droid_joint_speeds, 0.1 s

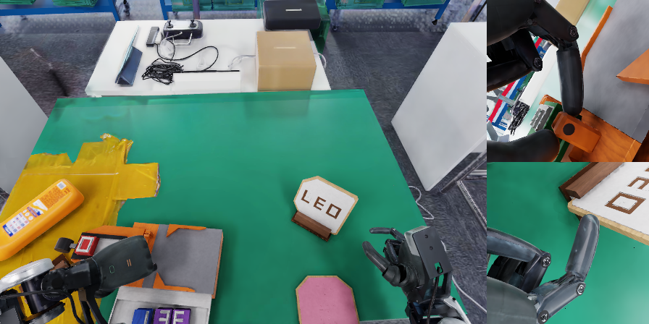R joints 8 -36 22 -98 -26 -24 -2, 370 -306 151, 55 78 -30, 74 -62 -27, 36, tips 79 128 64, 55 134 144, 33 95 74, 11 104 76, -11 113 68. L joints -36 43 -71 -99 -77 -14 -11, 340 208 77, 42 13 -90, -10 99 9, 14, tips 43 -128 80, 5 -124 143, -10 -96 73, -31 -98 75, -50 -97 68. Camera 153 -23 734, 59 -2 -81, -2 -100 1

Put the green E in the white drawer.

[0.00, 0.00, 0.00, 0.00, 0.00, 0.00, 0.00, 0.62, 0.000, 0.000, 0.000, 0.000, 0.000, 0.000, 0.000, 0.000, 0.000, 0.000, 0.000, 0.000, 0.000, 0.000, 0.000, -0.36, -0.16, -0.08, 0.59, -0.07, 0.62, -0.70, 1.00, 0.000, 0.000, 0.000, 0.000, 0.000, 0.000, 0.000, 0.000, 0.000, 0.000, 0.000, 0.000, 0.000, 0.000, 0.000]
